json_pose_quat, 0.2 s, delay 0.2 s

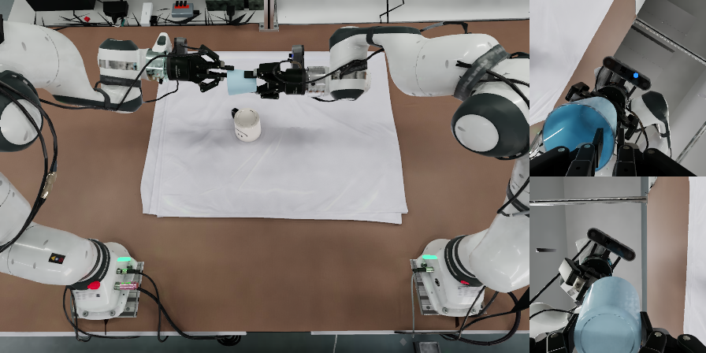R 501 80 261, 1 100 -1, 0 -1 -100, 66. L 516 129 290, -4 -99 -10, 51 -11 86, 18. Camera -98 23 1035, 36 1 -93, -1 -100 -1
{"right": {"position": [0.501, 0.080, 0.261], "rotation": [0.704, -0.710, 0.005, -0.002], "gripper": 0.066}, "left": {"position": [0.516, 0.129, 0.290], "rotation": [0.644, 0.719, 0.180, -0.191], "gripper": 0.018}}

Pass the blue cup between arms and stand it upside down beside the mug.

{"right": {"position": [0.498, 0.055, 0.261], "rotation": [0.703, -0.711, 0.004, -0.001], "gripper": 0.025}, "left": {"position": [0.517, 0.134, 0.292], "rotation": [0.644, 0.719, 0.181, -0.189], "gripper": 0.086}}
